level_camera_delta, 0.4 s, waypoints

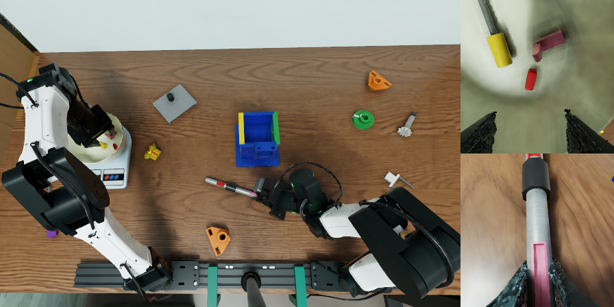R 48 786 149, -77 59 25, 32 1 95, 16. L -392 681 302, 0 100 1, 74 0 67, 40. Camera 799, -4 94 34, 100 4 0

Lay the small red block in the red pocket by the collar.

R503502500499502498484 L497504500499498499499
